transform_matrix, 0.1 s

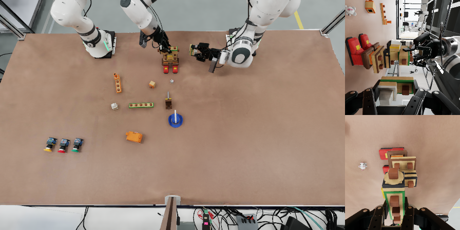R 130 -8 165, 0 50 -86, -100 1 1, 32. L 123 129 146, -28 -96 -2, 3 -3 100, 64. Camera 826 28 928, -33 -2 -94, 0 100 -2
right matrix: -0.009 -1.000 -0.003 0.130 -0.863 0.006 0.505 -0.008 -0.505 0.007 -0.863 0.165; gripper: 0.032
left matrix: 0.958 0.030 -0.285 0.123 -0.284 -0.028 -0.958 0.129 -0.037 0.999 -0.018 0.146; gripper: 0.064

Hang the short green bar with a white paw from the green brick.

right matrix: -0.009 -1.000 -0.003 0.130 -0.863 0.006 0.506 -0.008 -0.506 0.007 -0.863 0.165; gripper: 0.000
left matrix: 0.970 0.006 -0.242 0.135 -0.242 -0.011 -0.970 0.125 -0.008 1.000 -0.009 0.143; gripper: 0.023
